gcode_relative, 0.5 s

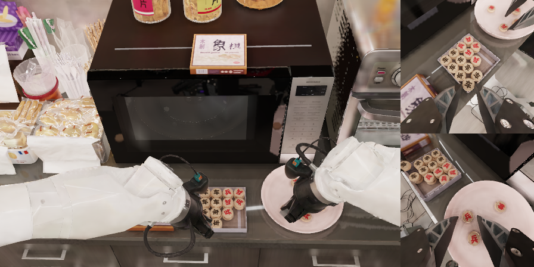R 492 -136 33, 27 33 -91, 78 -63 0, 37. L 449 59 36, 30 -30 -91, -70 -72 0, 25. Camera 2 0 847, 65 7 -75, 5 -100 -5

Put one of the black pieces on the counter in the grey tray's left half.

T1 G91 G1 X-0.3 Y-0.2 Z-12.7 A0.0 B0.0 C0.0 S37.8
T2 G91 G1 X-0.9 Y0.5 Z-8.3 A0.0 B0.0 C0.0 S21.5
